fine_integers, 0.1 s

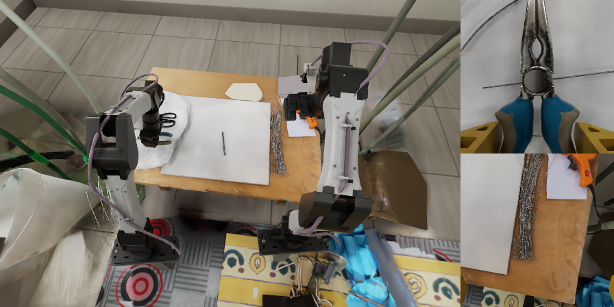R 277 -275 308, 46 -1 -89, -1 -100 0, 93. L 398 232 64, 8 22 -97, 99 -10 6, 46. Camera -189 -33 878, 52 -2 -85, -6 -100 -1
27680,-27465,30847,30495,-70,7353,9346,39791,23208,6417,-22314,-20297,-3202,4645

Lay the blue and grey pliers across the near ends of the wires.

27686,-27457,30858,30493,-64,7364,9372,39539,23880,4807,-21478,-20484,-2948,147
